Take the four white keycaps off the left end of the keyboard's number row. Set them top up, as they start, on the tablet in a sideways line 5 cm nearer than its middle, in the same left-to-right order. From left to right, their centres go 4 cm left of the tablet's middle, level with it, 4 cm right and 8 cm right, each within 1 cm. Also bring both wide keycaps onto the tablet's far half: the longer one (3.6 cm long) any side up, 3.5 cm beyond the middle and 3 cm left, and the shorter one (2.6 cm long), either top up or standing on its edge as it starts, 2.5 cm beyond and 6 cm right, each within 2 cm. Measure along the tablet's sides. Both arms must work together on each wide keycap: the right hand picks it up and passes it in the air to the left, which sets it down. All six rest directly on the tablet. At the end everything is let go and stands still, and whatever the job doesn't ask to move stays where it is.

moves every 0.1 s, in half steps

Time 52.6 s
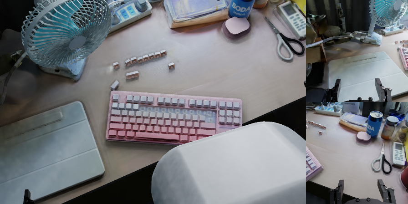C567 R606708356445558560572498569070e621686241 L427709281489527596599499512071e486663162

R471504509498492495467 L516504522496514501460
R442508520496484492467 L533508545492530504460
R404508535494474487477e565476552 L551508573489548507460
R382512542493470483494e580470582 L563512587485558506461
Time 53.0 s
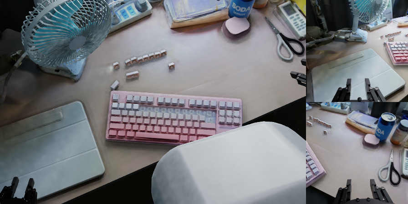C567 R593710361442563551564496577039e627684249 L435711292512534593599501487019e471667164

R369518537490464480500 L566510597487562508473
R367516541490464480500 L567510599487562508490
R369512548494464481500 L567510593485562512500
R371510549494464481500 L565508588487562514500
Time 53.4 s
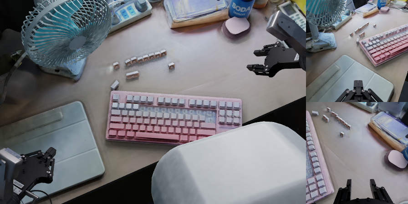C567 R566715369441575531543496590038e636680276 L450714310548545575584502445000e439673181

R373510549492464480500e496462678 L564508577487560521500
R372506553494464481500e464462678 L562506572487558525500
R377506555496464480500 L563504564488558528500
R375504556498462480500 L560502561491556531500
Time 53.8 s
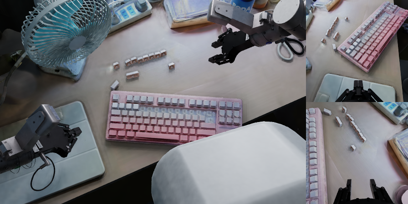C567 R542720377447584511517498598038e629675307 L463718321564563545553506415000e420675209

R396498545510452482500 L563498556493554532500
R420494530520444486500 L565496550493552532500
R449500519520444486500e460456562 L563496545495554534500e489476649
R459504509519444488500e467456552 L562500542497554535500e490452647
